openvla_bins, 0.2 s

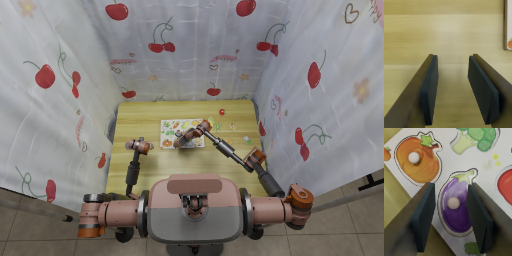R -97 84 1473, -44 19 88, 63 -63 45, 27. L -302 122 1406, 0 15 99, 100 -2 1, 25. Camera 1382, -1 -48 -88

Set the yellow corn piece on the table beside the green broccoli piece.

129 124 127 128 129 129 87 128 128 128 128 128 128 85
